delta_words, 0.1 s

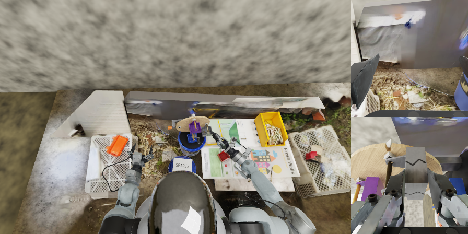R 214 1114 435, -68 -3 74, -2 100 2, 26. L -203 1067 351, 13 29 95, 99 0 -14, 92. Camera 1267, -1 90 44, 100 2 0

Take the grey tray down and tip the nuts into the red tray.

R right 0 tipaway 0 close 11
